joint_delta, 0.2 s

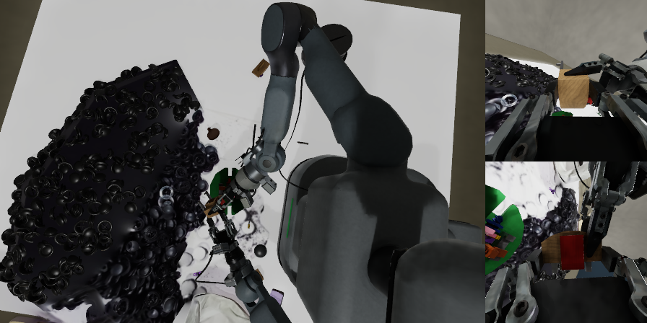R joints 7 36 -102 125 -37 -36 7, 341 -5 317, 58 67 -48, 15 48 86, 84. L joints 77 -44 10 -102 -51 -24 25, 338 4 343, 57 -82 6, -76 -51 40, 47. Camera 246 -89 1187, 2 -12 -99, -99 -16 0

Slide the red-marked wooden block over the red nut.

R501500500501500500497513 L500500500500499500500456
